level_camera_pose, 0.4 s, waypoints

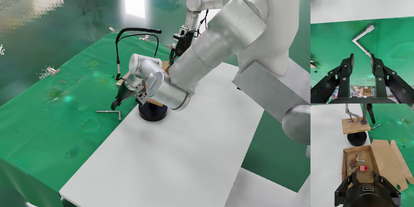R 119 939 1281, -24 93 -27, -77 -1 64, 65. L -196 968 1022, -42 86 29, -56 0 -83, 35. Camera 1033, 0 68 73, 100 0 0
R530735570476593473423499564065 L451742506458586529444500417035

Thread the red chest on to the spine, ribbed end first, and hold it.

R530738570478594474423500564066
